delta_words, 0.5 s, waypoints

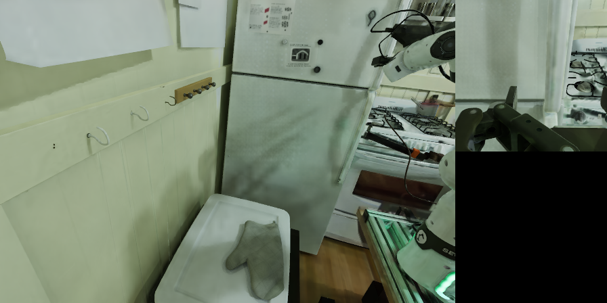R 648 50 941, 25 22 94, 97 2 -26, 89. Camera 871, 4 46 89, 100 -8 0

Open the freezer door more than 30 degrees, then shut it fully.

R right 2 up 4 near 15 cw 1 tipright 2
